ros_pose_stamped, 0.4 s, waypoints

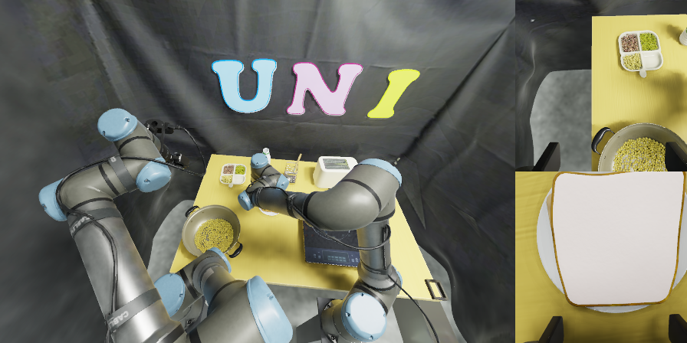R 522 51 42, 4 -4 -100, -99 15 -4, 88. L 375 365 420, 47 -1 -88, -2 -100 0, 88. Camera -119 25 962, 67 4 -74, 9 -100 2
right_pose: {position: {x: 0.5222, y: 0.0515, z: 0.0425}, orientation: {x: -0.653, y: 0.757, z: -0.027, w: 0.003}}
right_gripper: {position: 0.0876}
left_pose: {position: {x: 0.3750, y: 0.3654, z: 0.4201}, orientation: {x: 0.970, y: -0.008, z: 0.243, w: 0.002}}
left_gripper: {position: 0.0876}

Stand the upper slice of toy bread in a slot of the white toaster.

right_pose: {position: {x: 0.5218, y: 0.0505, z: 0.0244}, orientation: {x: -0.653, y: 0.757, z: -0.028, w: 0.003}}
